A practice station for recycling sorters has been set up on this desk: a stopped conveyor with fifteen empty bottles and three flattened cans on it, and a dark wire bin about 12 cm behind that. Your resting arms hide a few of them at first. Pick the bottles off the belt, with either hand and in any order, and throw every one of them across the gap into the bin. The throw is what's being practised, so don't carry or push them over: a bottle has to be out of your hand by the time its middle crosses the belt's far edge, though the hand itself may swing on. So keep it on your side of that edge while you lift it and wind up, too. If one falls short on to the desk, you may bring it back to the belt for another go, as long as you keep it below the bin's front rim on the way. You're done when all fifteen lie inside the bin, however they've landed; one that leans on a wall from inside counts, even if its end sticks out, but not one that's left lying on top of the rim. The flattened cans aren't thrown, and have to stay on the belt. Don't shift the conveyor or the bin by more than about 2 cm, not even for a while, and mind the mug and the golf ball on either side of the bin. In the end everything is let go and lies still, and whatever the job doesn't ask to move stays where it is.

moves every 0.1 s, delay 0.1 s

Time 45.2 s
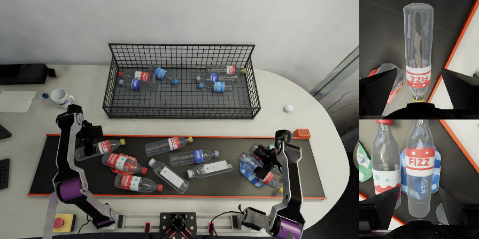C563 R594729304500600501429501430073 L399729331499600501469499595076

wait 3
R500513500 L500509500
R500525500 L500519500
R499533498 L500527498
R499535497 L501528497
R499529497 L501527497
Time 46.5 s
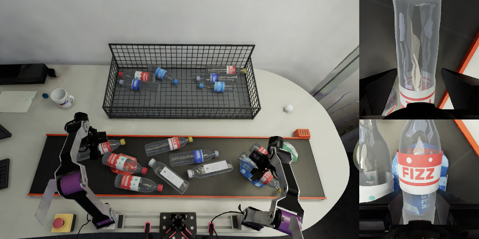C563 R594745304500600501429501430048 L399748331499600500469499595064

R500489500499500500460 L500503499499500499460
R500477500499500500460 L500500500500500500460
R498459504504499498490 L501488500500500500460
R497445509510498495490 L502476500500500500460
R495444511516496493490 L505458501505500500490
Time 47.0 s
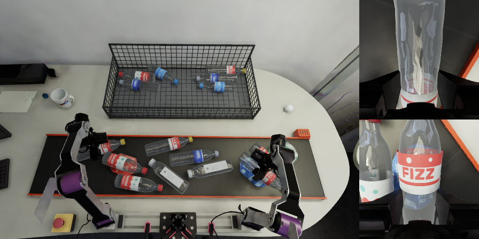C563 R593734303500600502429502430048 L399746329500600497469503595049

R494449511520494491490 L506444504511501502490
R493453509521493491490 L509441503517502503490
R492453508521493490490 L512443503522503503490
R491453508521494490490 L515446501524503503490
R490453509521494491490 L517449499523503504490
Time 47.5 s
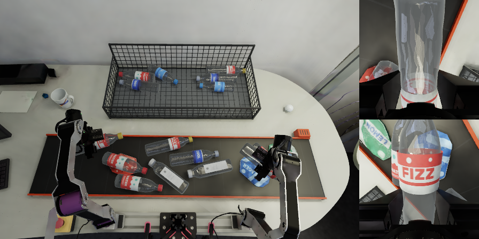C563 R590713307512594532438532428048 L402721330496597523471477593049

R489453510521494491490 L518450498523503504490
R489453509521494491490 L519450498523503503490
R488453509521493491490 L520450497523503503490
R487453509521494492490 L520450497523504503490
R486453509521494492490 L521451497523504503490
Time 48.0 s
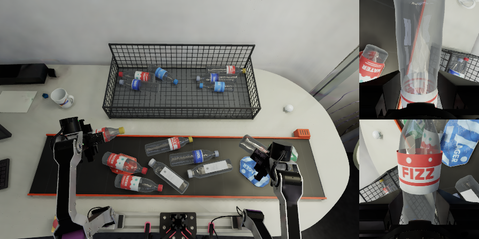C563 R585694311519577561452562438048 L410699330492582556479444580049

R486454509521493492490 L521451497523503503490
R485454509521493492490 L522451496523504503490
R485454508520494492490 L522451496523504503490
R484454508520493492490 L523451495523503503490
R484455508520493492490 L523452495522504503490
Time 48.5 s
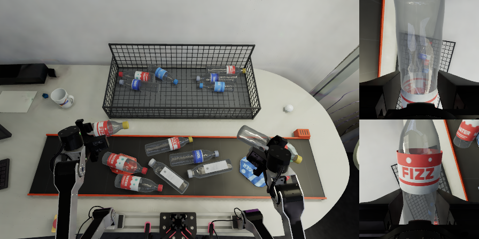C563 R579674316521550584468584457048 L420677329491556582486417555049

R485455507520493493490 L524453495522505502490
R485456507520493493490 L523453495522504502490
R485455507520494493490 L524453494522504502490
R485457507520494493490 L524454494522504502490
R486461506519494493490 L523457494522504503490
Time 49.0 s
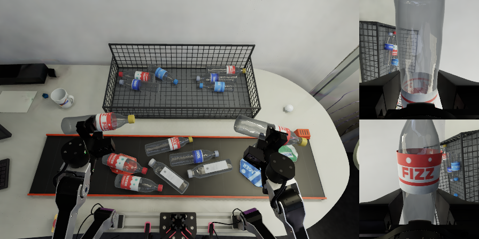C563 R572652321515517597484598485048 L429654328493523597492403522049

R488464505519494494490 L521460494522505503490
R490469505518494494490 L519465495521505502490
R490472505518494493490 L516468495521504502490
R492476504518495493490 L514473496521504503490
R494479503518495493490 L512477496521504503490
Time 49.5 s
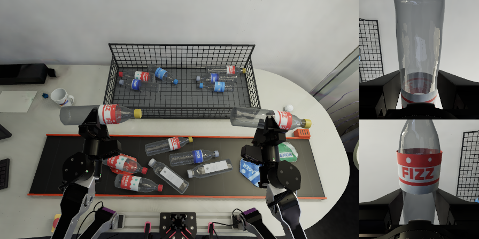C563 R566636323504484599497599516048 L437637326498485599499401485049

R496483502519497496519 L510482496520502501519
R498486502520500499519 L510485496520502500519
R498495502512500500516 L507493498512501500516
R499503503 L504502501503501500500
R500503502 L503503501
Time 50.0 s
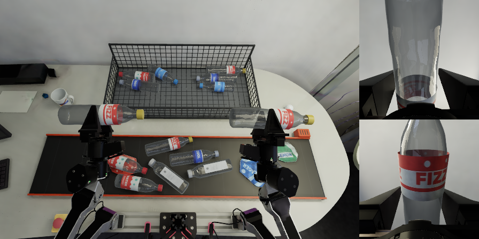C563 R564631324500461592500592539066 L440630325500461592500408461066

hold
hold
hold
R499502501492500501460 L502502499493501500460
R499505501484500501460 L502505500485501500460
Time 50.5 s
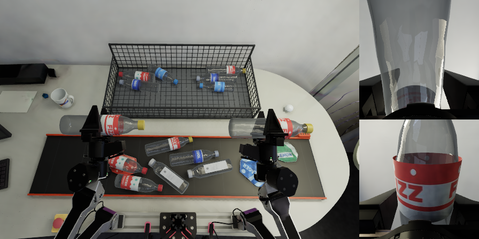C563 R564633325500465594501594535053 L441632326501466594501406466054

R500501498482500501460 L502502498482500499460
R499497496483500501460 L501498496483500499460
R499499498483500501460 L503500498482500500460
R497500499482500501460 L502501500482500500460
R498501500481501500490 L503501500482500500490
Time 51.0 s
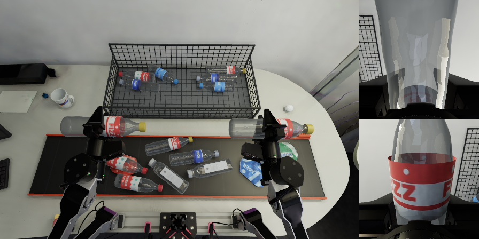C563 R564636324501498600500600502049 L442636325501498600501400498049

R497500500482500500490 L503501500481500500490
R498501500482500501490 L503501500481500500490
R498502500481500501490 L503501501482500500490
R497502501481500500490 L503502501482500500490
R497501502482500500490 L503502501481500500490
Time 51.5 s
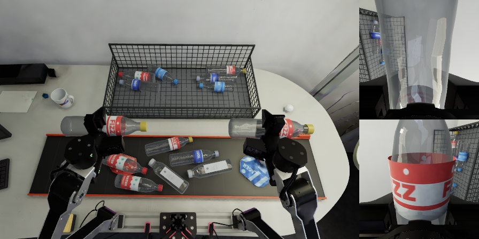C563 R564639324502531595500595469049 L443639325500531595501405531049

R496502502481499501490 L503502501481500500490
R497502502481500501490 L502502502482500499490
R499502503483501500490 L502502503484500499490
R498502504485500500490 L502502503485499500490
R499504518488500501490 L501503516488499500490
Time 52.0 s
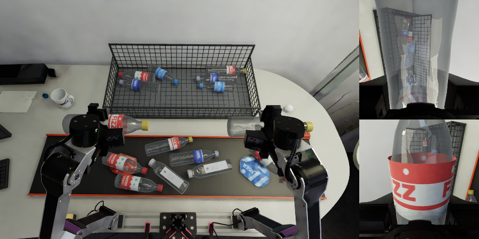C563 R562642323500559581500581441049 L444642324501559581502419559049

R500505531490501501490 L501505531490499500490
R501492547502501500519 L500491547502499500519
R501477557514501499519 L501476557514499500519
R501467559521501500516 L500466559521499499516
R502466556521501500500 L499465556521500499500
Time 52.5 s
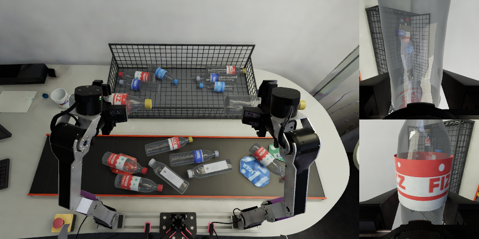C563 R562635344500551586499586449066 L445635345501551586501414551066

R504485532511501500515 L501485531511501500510
R506507510500502501515 L503506509501501501510
R510520494494504502508 L507520490494503502506
R512523489493506504500 L509521484493504503500
R514527487492507504500 L512525481492505503500
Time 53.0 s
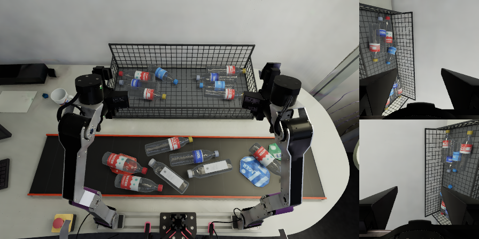C563 R565636351503548588494588453080 L447636351502548588504412547076

R516529487491507504500 L513529481491505503500
R516530487490507504500 L514531480490505503500
R516530486491507504500 L514531480490505503500
R515531486491507504500 L513531480490505503500
R516531486490507504500 L513531480490505503500
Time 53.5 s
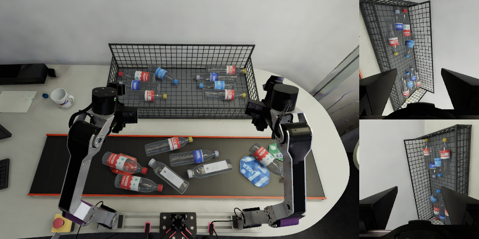C563 R572651346509561579482579441080 L454650343507561579513421560076

R515531487490506504500 L513531480490505504500
R515531486490507505500 L513531480490506504500
R515532486490507505500 L512531481490505503500
R515531486491507504500 L512531481490505503500
R516532486491507504500 L513531480490505503500
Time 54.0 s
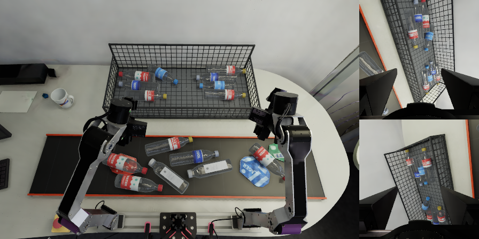C563 R579665341512573568470567433080 L460664335509573568523432570076

R515531486490507504500 L513531480490505503500
R515531487490507504500 L513531480490506503500
R515531487490507505500 L513531480490506503500
R515532486490507505500 L513531480490505504500
R515532486490507504500 L513531480490505504500
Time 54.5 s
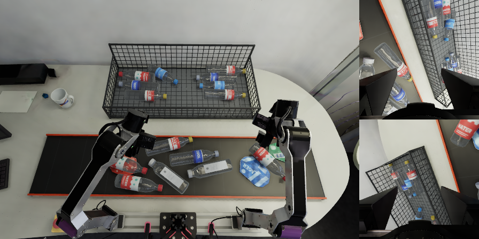C563 R586680335513583554458554427080 L467679327511583555532445577076

R514532486490507504500 L513531481490505504500
R514531487490507505500 L513532481489505503500
R515531487490508505500 L513532481489505503500
R515532487490508505500 L512533481489505504500
R515534487490507505500 L513533481490505504500
